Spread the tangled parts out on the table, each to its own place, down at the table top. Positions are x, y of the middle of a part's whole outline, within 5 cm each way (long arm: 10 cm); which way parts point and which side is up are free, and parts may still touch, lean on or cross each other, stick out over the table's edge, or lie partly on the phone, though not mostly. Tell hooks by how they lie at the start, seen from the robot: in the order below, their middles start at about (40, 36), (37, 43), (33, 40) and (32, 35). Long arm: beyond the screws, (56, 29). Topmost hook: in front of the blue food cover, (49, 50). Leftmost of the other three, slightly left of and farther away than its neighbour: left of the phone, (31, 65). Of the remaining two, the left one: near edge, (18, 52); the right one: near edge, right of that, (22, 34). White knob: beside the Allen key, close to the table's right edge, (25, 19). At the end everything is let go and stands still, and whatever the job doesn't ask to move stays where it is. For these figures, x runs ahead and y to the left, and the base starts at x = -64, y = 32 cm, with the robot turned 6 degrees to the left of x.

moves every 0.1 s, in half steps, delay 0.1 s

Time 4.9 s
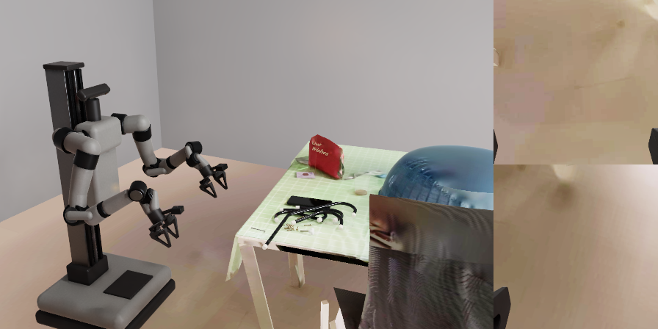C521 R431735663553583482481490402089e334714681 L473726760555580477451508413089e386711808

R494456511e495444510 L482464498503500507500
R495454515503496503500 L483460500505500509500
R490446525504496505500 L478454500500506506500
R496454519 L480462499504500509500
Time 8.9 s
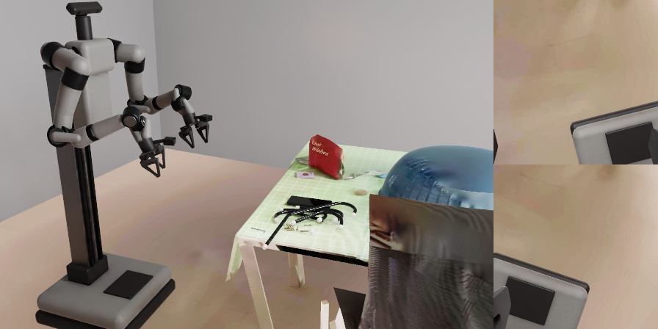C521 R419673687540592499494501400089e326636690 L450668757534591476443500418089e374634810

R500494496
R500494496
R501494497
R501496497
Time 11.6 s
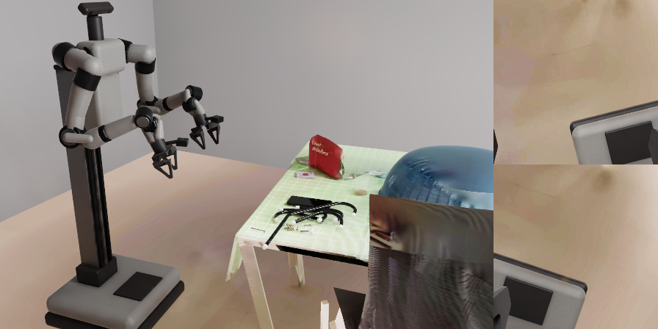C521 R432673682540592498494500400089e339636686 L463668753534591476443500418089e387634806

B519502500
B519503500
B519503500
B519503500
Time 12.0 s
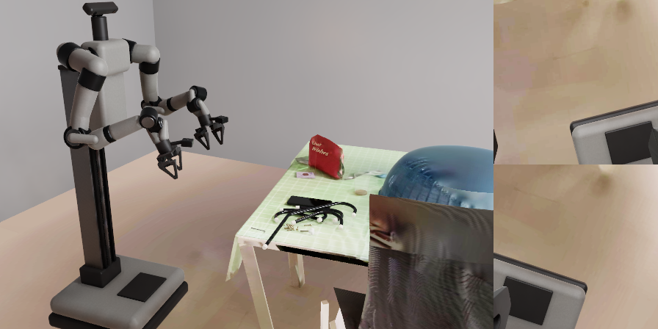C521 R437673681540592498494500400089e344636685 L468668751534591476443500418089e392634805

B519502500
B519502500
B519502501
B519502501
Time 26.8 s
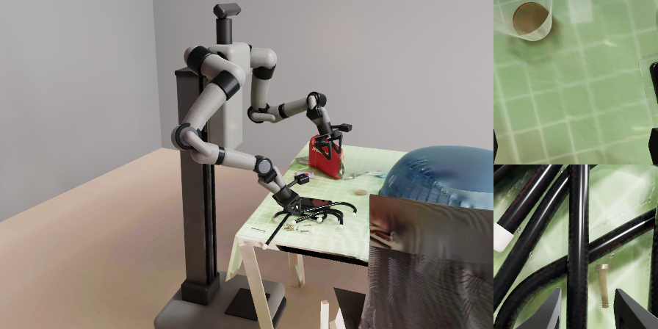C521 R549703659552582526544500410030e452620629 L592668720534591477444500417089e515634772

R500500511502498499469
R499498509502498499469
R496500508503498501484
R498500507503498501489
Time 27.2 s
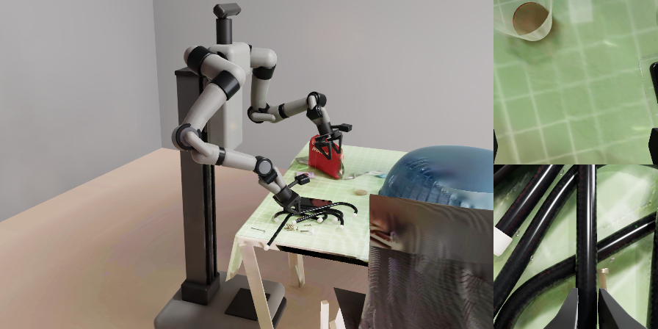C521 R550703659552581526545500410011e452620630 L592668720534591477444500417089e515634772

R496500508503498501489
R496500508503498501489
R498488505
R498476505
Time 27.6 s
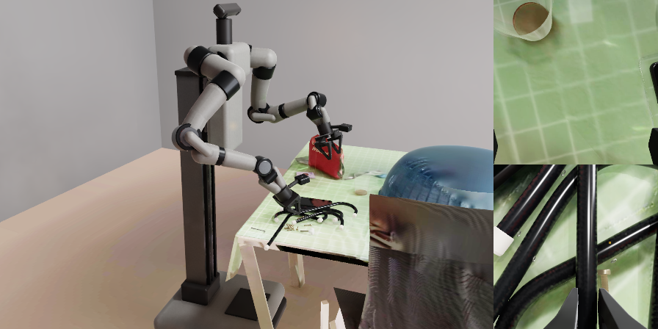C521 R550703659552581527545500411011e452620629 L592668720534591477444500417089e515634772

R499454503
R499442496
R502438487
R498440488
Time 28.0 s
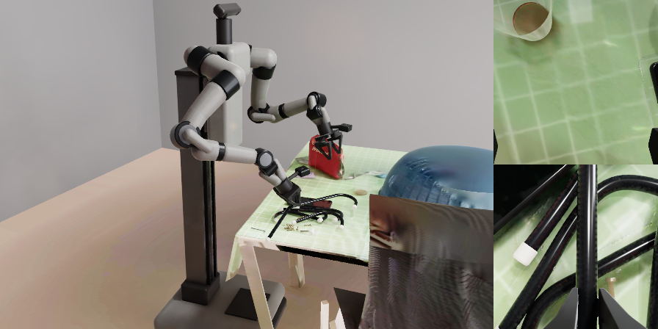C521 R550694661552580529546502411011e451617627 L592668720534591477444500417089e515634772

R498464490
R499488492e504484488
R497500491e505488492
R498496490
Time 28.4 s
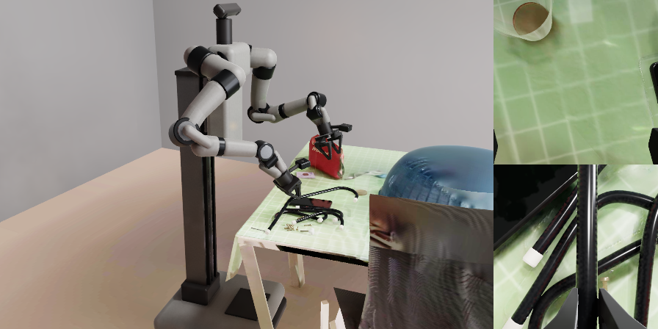C521 R550689661552581529546502411011e451614624 L592668720534591477444500417089e515634772

R505492492
R504492492
R502494495
R501496497
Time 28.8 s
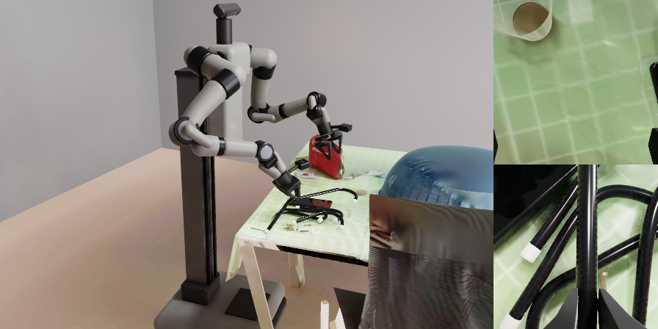C521 R549689661551581528546502411012e451614624 L592668720534591477444500417089e515634772

R501496497
R502496499
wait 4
R519494487500506500490
R538490475498510501490
R558486462498516501490
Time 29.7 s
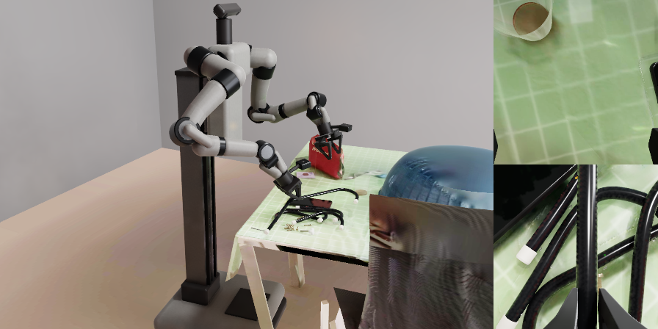C521 R551688659552581527544501410012e452614624 L592668720534591477444500417089e515634772

R567484461500520500490
R565484461500520500490
R563488464500522500490
R565490461498524501490
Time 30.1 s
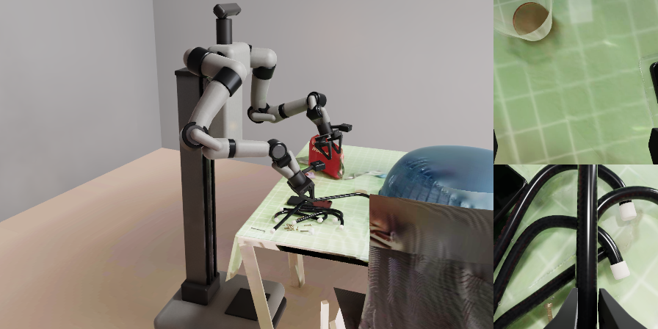C521 R563687651554582519532501405012e459619627 L592668720534591477444500417089e515634772

R567492463501526502490
R544490480502516499490
R543492478500516500490
R551500471501522502490
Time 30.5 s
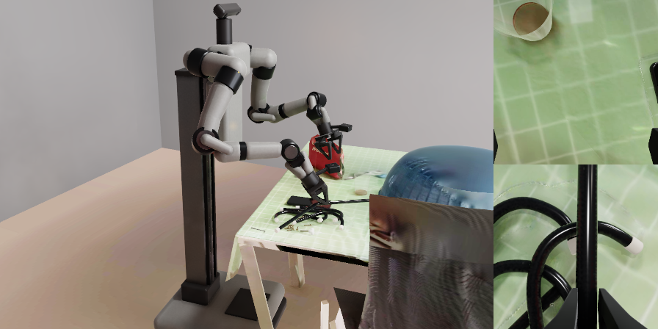C521 R573687644556583510517500401012e468624632 L592668720534591477444500417089e515634772

R565496463501526502490
R568492464500526500490
R566494465500526500490
R565498463501524502490
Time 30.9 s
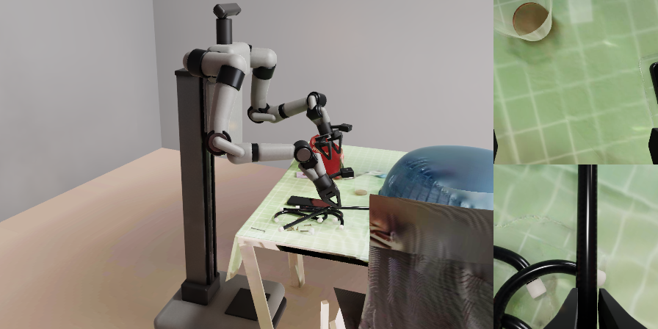C521 R586688635555583498497500400012e480628639 L592668719534591477444500417089e515634772

R542496480500514500490e544508537
R542498480500514500490e545506541
R549516482504518501490
R554526478505518502490
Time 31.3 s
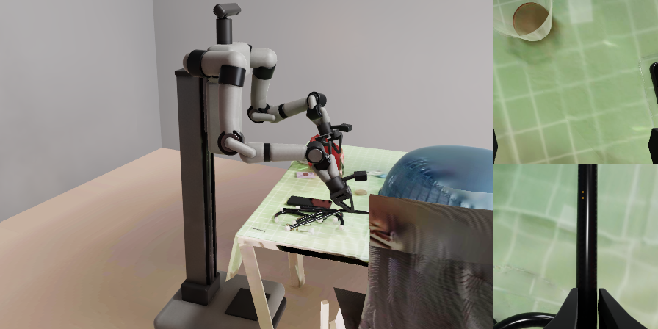C521 R594689629554584491485499401012e490629645 L592668720534591477444500417089e515634772

R545500483501510497490
R533504492501508497490
R521522494499508498490e531494527
R511534494501506502490e527496528
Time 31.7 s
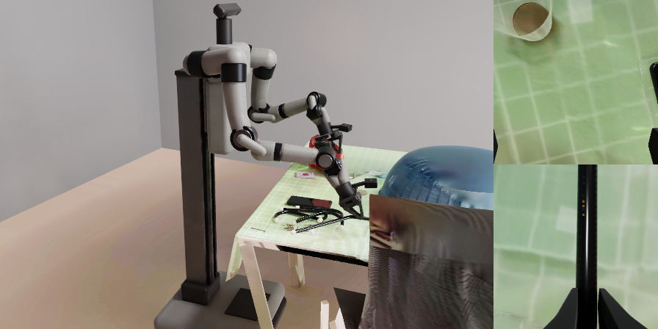C521 R601693625553584487477499403012e500626649 L592668720534591477444500417089e515634772

R510528505504504501490
R508516510
R510504505
R511504500
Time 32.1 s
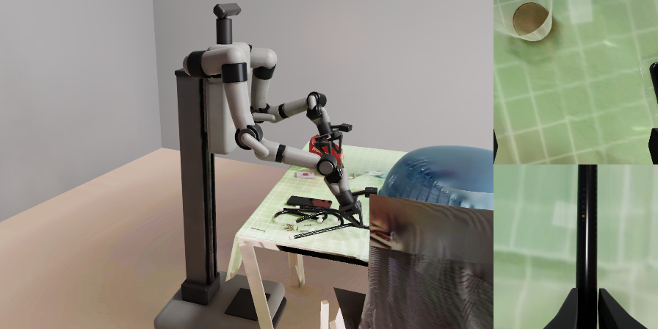C521 R601700625551585486474500404012e503626652 L592668720534591477444500417089e515634772

R506508500
R501512504
R503510503
R504508505
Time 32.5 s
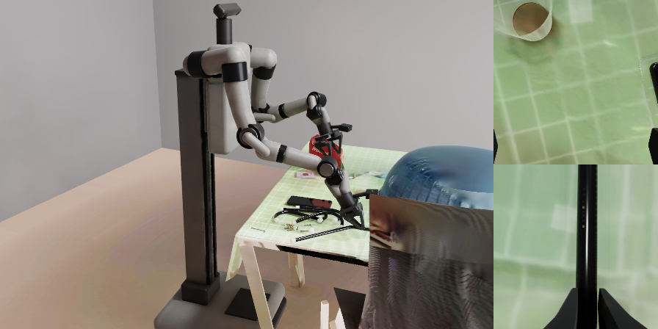C521 R602701624551584485473499404012e505625652 L592668720534591477444500417089e515634772

R502508506
R500506506
R498504507503498501525e500502513
R500504506502498499525e500502513
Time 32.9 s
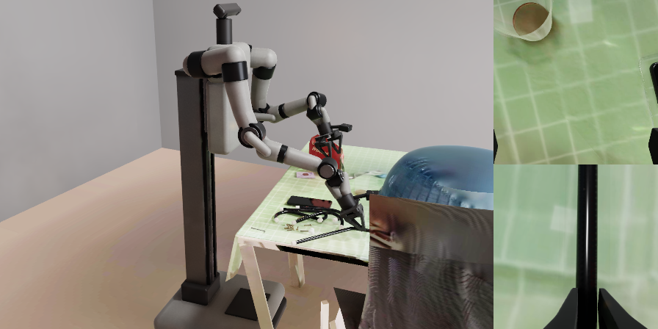C521 R603702624552584485474499404013e506624653 L592668720534591477444500417089e515634772

R497504510503500501520
R494506513
R496504508
R496504508
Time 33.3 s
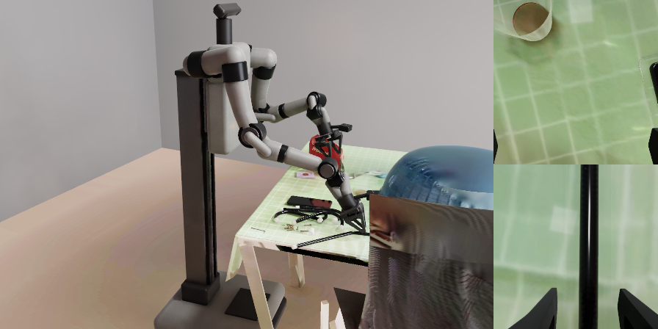C521 R603702624552584485474499404035e506624654 L592668720534591477444500417089e515634772

R498500505
hold
hold
hold
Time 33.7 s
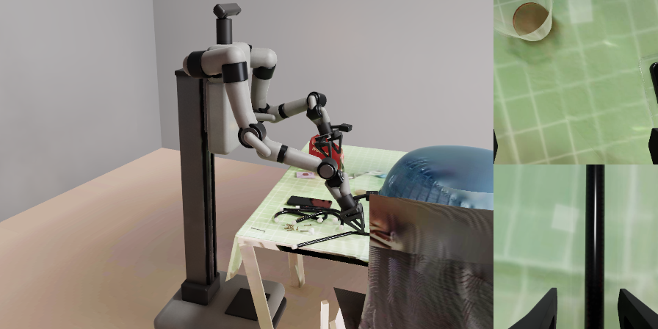C521 R602703625551585486474500404035e506625654 L592668720534591477444500417089e515634772

R502496499
hold
R501496497
R501496497
hold
R494482500
R488466502
R474440505499494498500
R453432506499490503500
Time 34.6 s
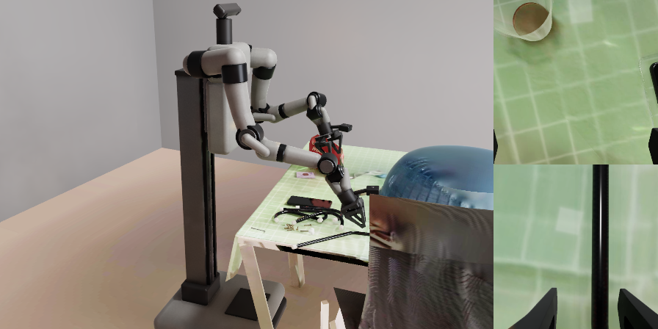C521 R602695626553584488475502403035e500627653 L592668720534591477444500417089e515634772

R425440515498480505500
R409448525498470507500
R406478528499468509500
R413500523498470507500
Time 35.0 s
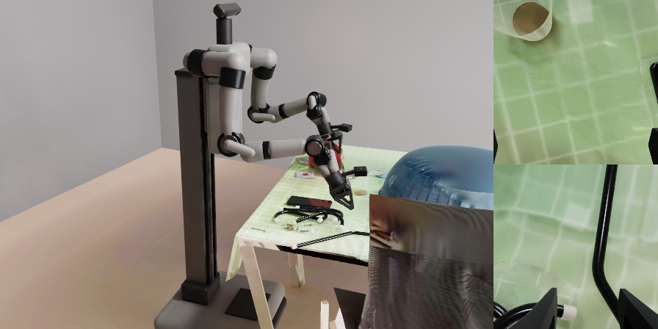C521 R590682630554584495490501401035e486631647 L592668720534591477444500417089e515634772

R422508526500472506500
R423506528500474506500
R425502528498472507500
R429504528498472507500
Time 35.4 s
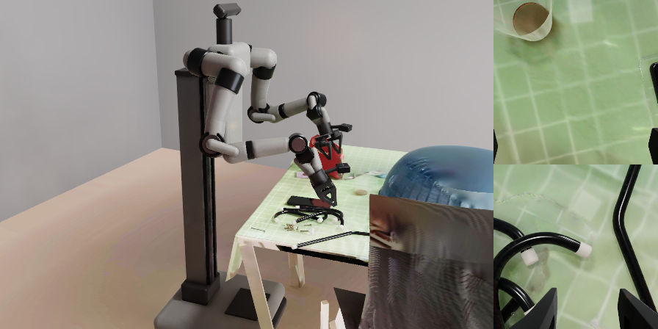C521 R574682635550586506512500401035e470628637 L592668720534591477444500417089e515634772

R427506527500474506500
R427502529499474504500
R425504528499474504500
R450504514499484503500
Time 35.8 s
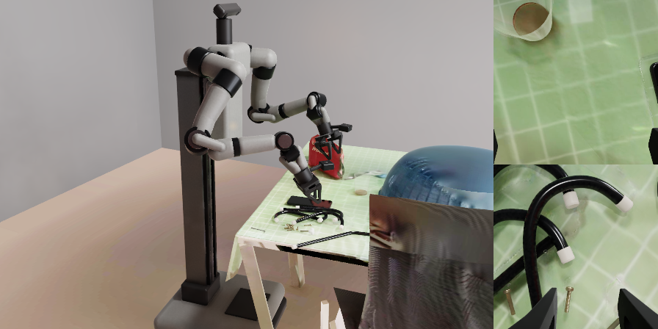C521 R560682641546588514529500404035e459623631 L592668720534591477444500417089e515634772

R458508513499490503496
R461508521501490502500
R459510521501490502500
R465510515501492502500
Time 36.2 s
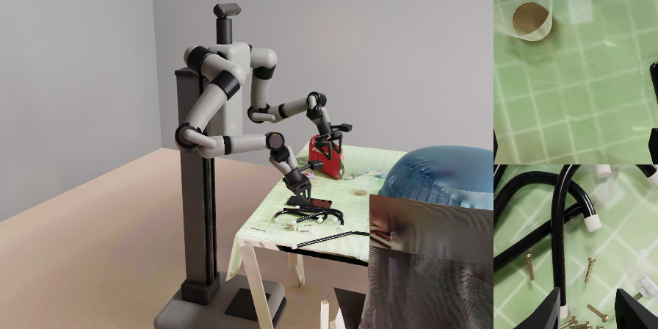C521 R554683643544588516535500406031e453620628 L592668720534591477444500417089e515634772

R473506514501492502500e487474481
R483502511500494500500e495474481
R493506505
R500508506
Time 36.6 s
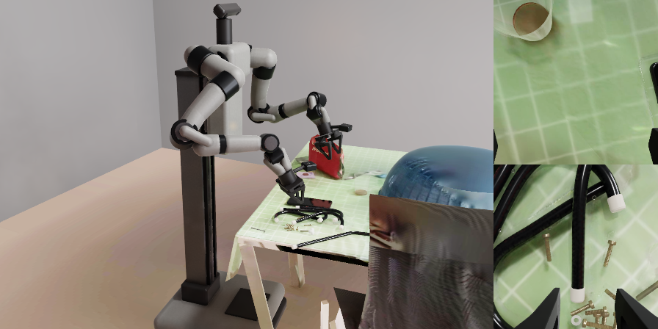C521 R549685646543589519539501408031e450617626 L592668720534591477444500417089e515634772

R501510508
R503512501
R506510504e512492493
R506508504e513490489
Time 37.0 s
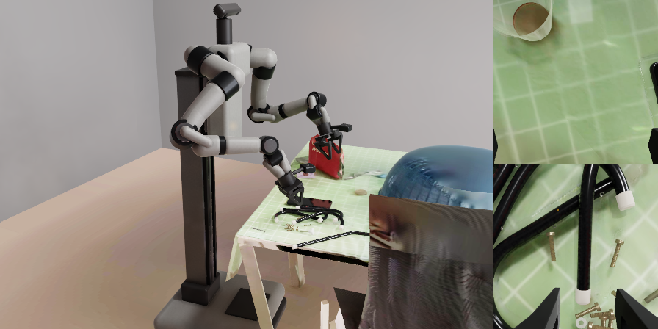C521 R548688647542589519539501408031e450617626 L592668720534591477444500417089e515634772

R506500500
R502498495
hold
hold
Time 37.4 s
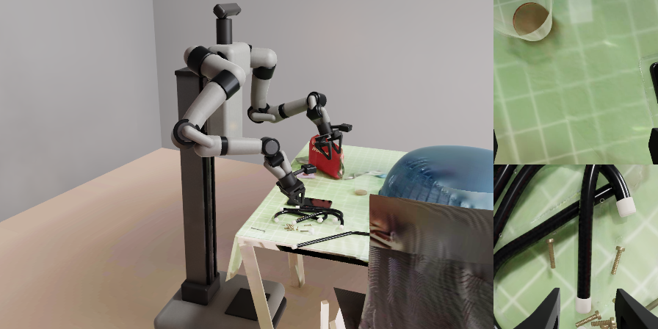C521 R549688647543588519539500408031e452616625 L592668720534591477444500417089e515634772

hold
R510520503
R520540508
R529552511
R540552517
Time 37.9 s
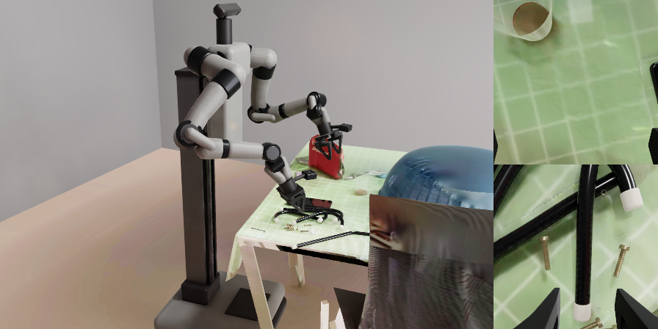C521 R550695647542589517539500408031e454618627 L592668720534591477444500417089e515634772

R530532512
R521518511
R523516511
R516518509
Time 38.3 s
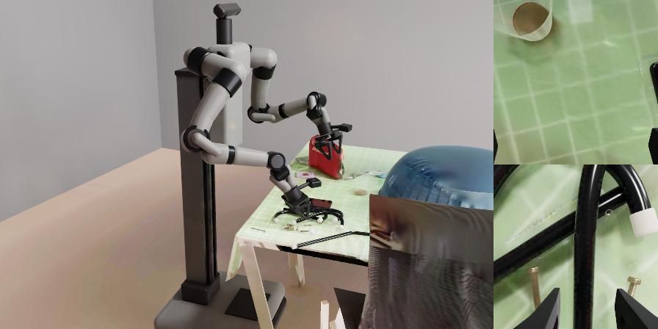C521 R555704649543589517539499408031e459623631 L592668720534591477444500417089e515634772

R510508511
R511502507
R508500505
R505498507503498501468
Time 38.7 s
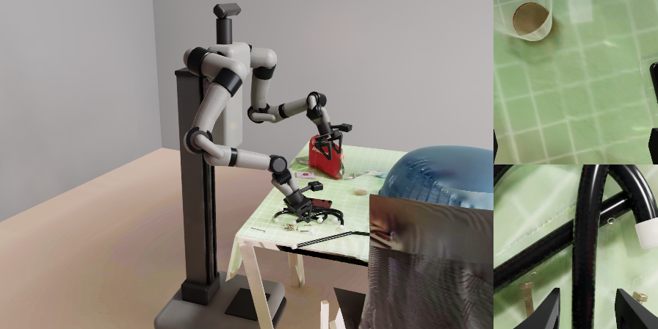C521 R556706649543589517539500408031e461624632 L592668720534591477444500417089e515634772

R505496507503498501468
R503496503500500500483
R501498504500500500490
R501498504500500500490
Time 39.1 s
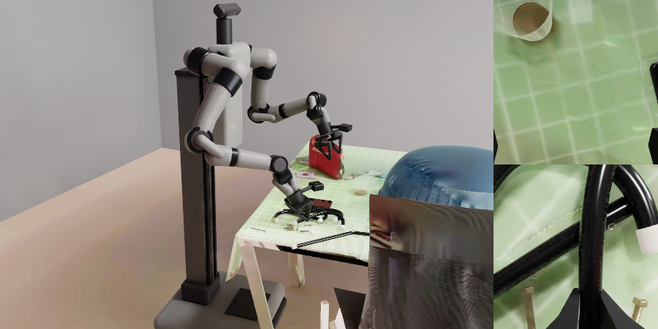C521 R557706650543589518539500408010e462624632 L592668720534591477444500417089e515634772

R499498504500500500490
R499486503
R498474501
R502452499
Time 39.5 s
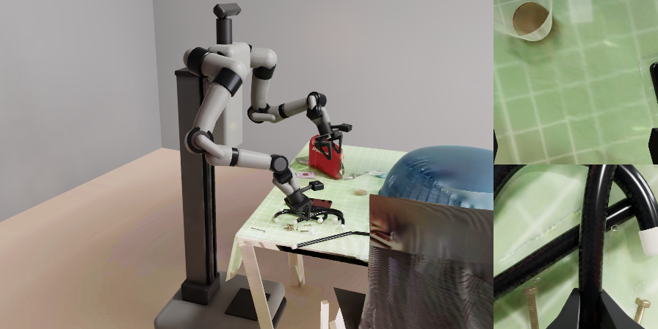C521 R557704651542589519539501408010e461624632 L592668720534591477444500417089e515634772

R497444492
R500438487
R498440490
R499464492
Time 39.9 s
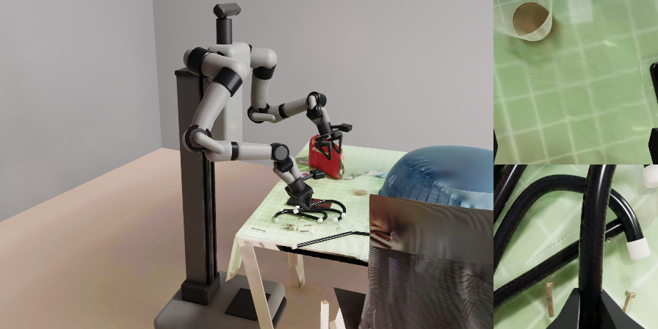C521 R558692652542588519539501408010e460622629 L592668720534591477444500417089e515634772

R499488492
R497498492
R497498492
R497498492
R497498492
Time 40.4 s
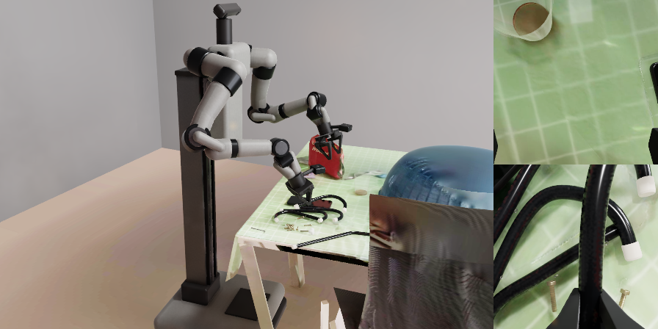C521 R558690652543588519540501408010e460621628 L592668720534591477444500417089e515634772

R500498494
R499498496
R499498496
hold
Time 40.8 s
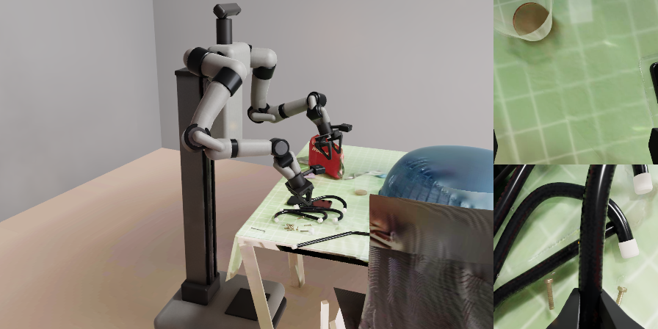C521 R558690651543588519539500408010e460621628 L592668720534591477444500417089e515634772

hold
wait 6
R521492511500504500490
R541488523500508500490
R563482539502512499490
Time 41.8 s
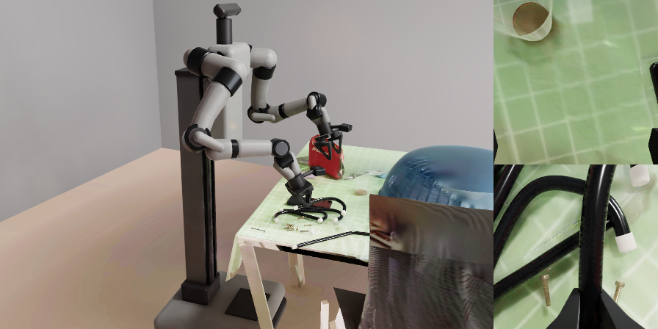C521 R559692651541590516536501407010e463623631 L592668719534591477444500417089e515634772

R573478541501514497490
R572478540500514496490
R570484540501516497490
R571488542502518499490
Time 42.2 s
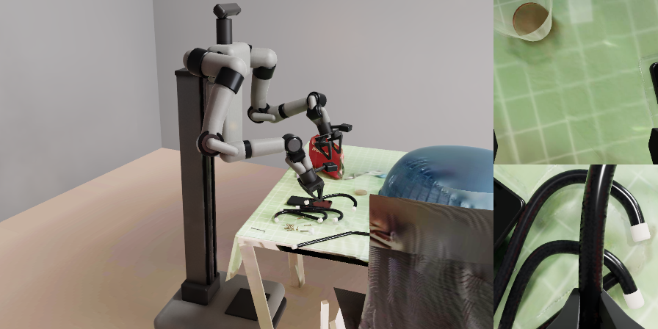C521 R570690657543589512527500404010e472629639 L592668719534591477444500417089e515634772

R575488547501520497490
R551486535501512497490
R549490535502510499490
R559496532498516501490
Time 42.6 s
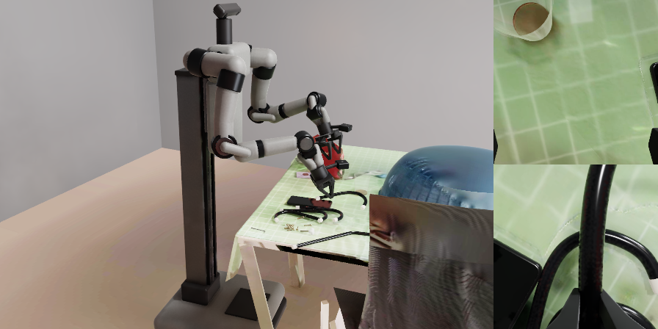C521 R581690664544589508515501401010e483633651 L592668720534591477444500417089e515634772

R574492545501520497490
R554484531502512495490
R552494526501512496490e541496560
R558508525497516499490e553490574
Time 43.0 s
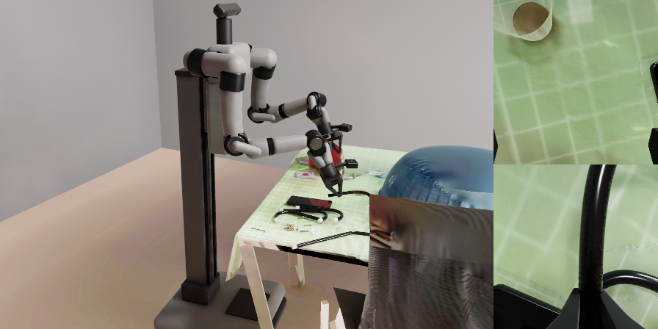C521 R591691670544590502504500400010e493634663 L592668720534591477444500417089e515634772

R565512551506516498490
R547500542505508496490
R529508515501506497490
R523520504499506498490e521488533
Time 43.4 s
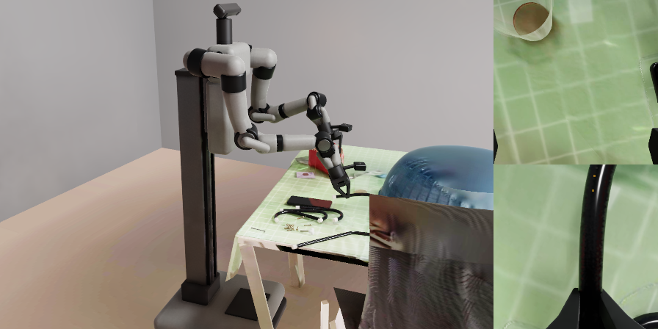C521 R599695676544590499495501400010e501632674 L592668720534591477444500417089e515634772

R519524506e520488537
R521516522505502496490
R515504518
R507506506
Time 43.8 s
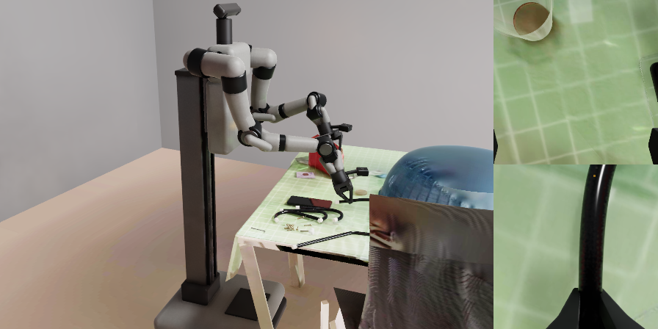C521 R602701676544590497492500400010e504630678 L592668720534591477444500417089e515634772

R508508504
R508508504
R510502503e509492518
R513498502e508492521
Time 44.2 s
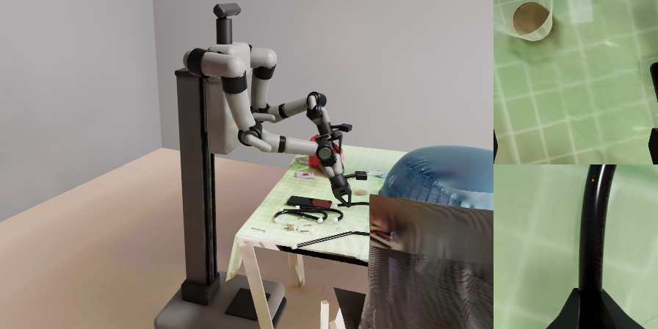C521 R601705676543590496492500400010e505630679 L592668720534591477444500417089e515634772

R510500511
R508500510
R507500506
R508496504499500498526
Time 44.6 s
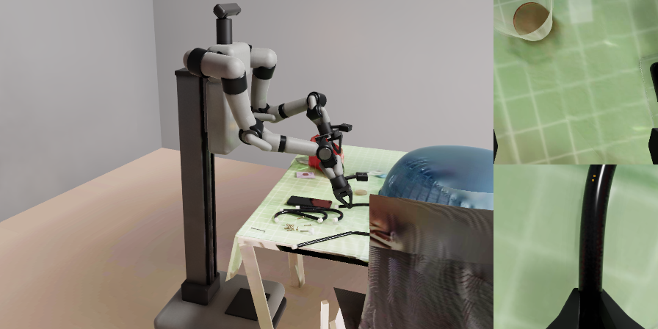C521 R602706676544590496491500400010e505630681 L592668720534591477444500417089e515634772

R507494506502500499526
R506492504502500499521
R507490502
R508490504
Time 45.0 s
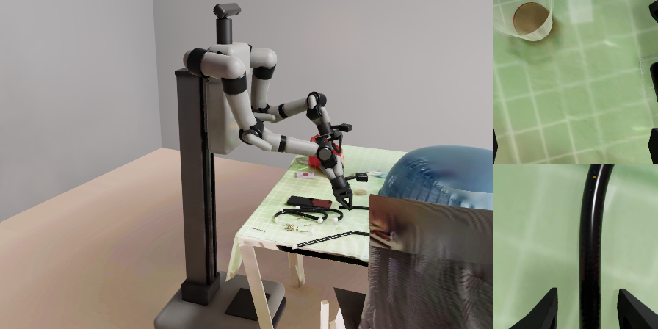C521 R602706676544590497491500400034e506629681 L592668720534591477444500417089e515634772

R505494502
R503496501
R502496499
R503496501
R503496501
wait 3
R494482500
R489468500
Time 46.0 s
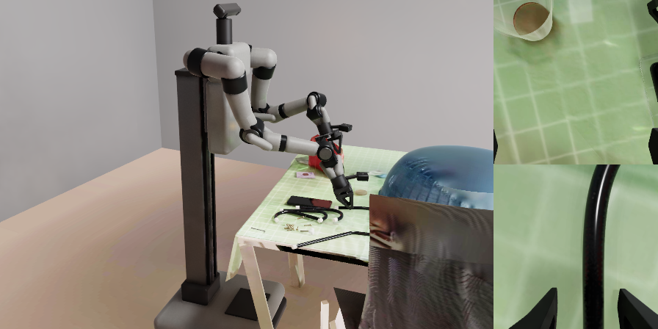C521 R602705677544590497491501400034e506630681 L592668720534591477444500417089e515634772

R482446502499496498500
R465444504500492500500
R467462503501494502500
R460472489500488500500 L498500490499504498500
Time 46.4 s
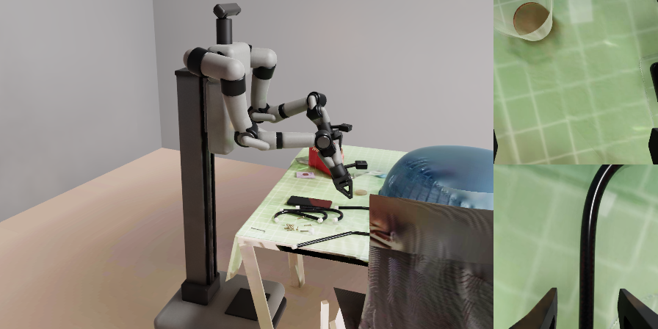C521 R601693676546589497493500400034e500633680 L592668720534591477444500417089e515634772

R450466480501480497500 L497504480496506495500
R443464467499480498500 L497506474495506493500
R443482459497482499500 L495510468495510491485e488498509
R444490457497482499500 L491514457491516488485e486496514
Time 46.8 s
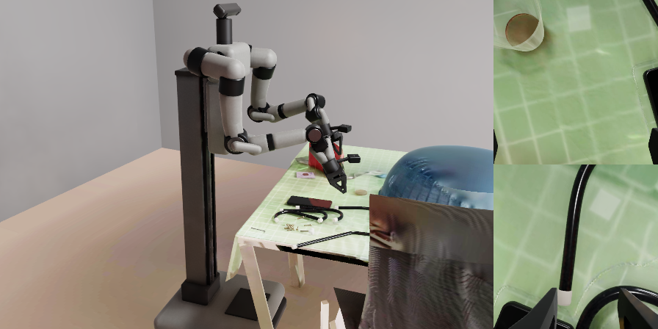C521 R592686672548587504505502400034e490636671 L592669716537589474442500419085e515633774

R443496448497482499500 L487516452489516487492
R442498447498490501506 L488516455490518489489
R442498440497498503506 L489516457490520489488
R441498449 L491518458492518490494
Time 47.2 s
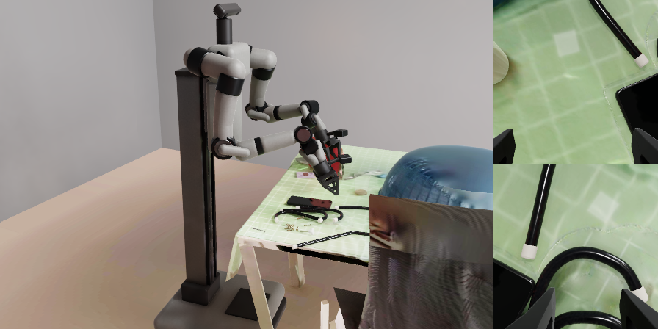C521 R583683661550587507514500401038e480637659 L590672706541583462432500426065e513632777

R438504452501506508500 L492516454493520492488e511488507
R439504450500516511500 L492516448494524494488
R444500457502518510500 L492516450494524494494
R447498460502520510507 L493518445499524498489
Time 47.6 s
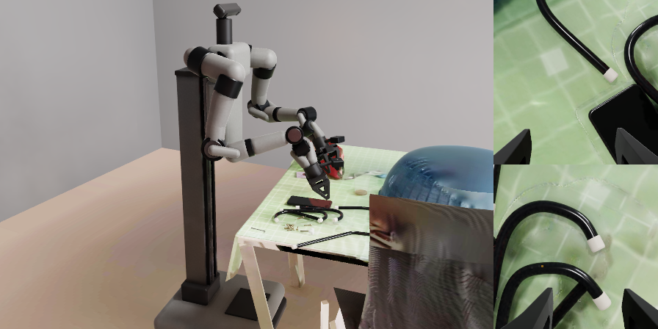C521 R573683650547588503506500400039e472637655 L587677696539578451422499437049e516630779

R449500459500524511507 L493522439504526501489
R456500467501522508500 L497514439502524499494
R456498467502524510505 L503514439502520499493
R453496460502528510500 L504526441504516501493
